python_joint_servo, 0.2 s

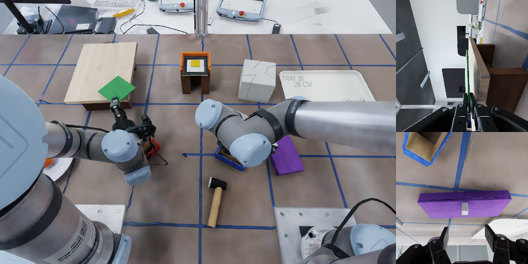R joints 120 -82 129 -119 -134 -63, 331 -236 95, 14 -72 -68, 98 20 -1, 60. L joints -99 -103 -144 -112 -124 270, 465 310 132, 91 41 0, 0 0 -100, 3. Camera 4 -2 725, 49 2 -87, 2 -100 -1
right.servo_j([2.100, -1.433, 2.256, -2.075, -2.341, -1.097])
right.gripper.move(0.060)
left.servo_j([-1.732, -1.798, -2.519, -1.950, -2.164, 4.712])
left.gripper.move(0.003)

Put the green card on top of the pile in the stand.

left.servo_j([-1.746, -1.729, -2.515, -2.019, -2.178, 4.713])
left.gripper.move(0.000)
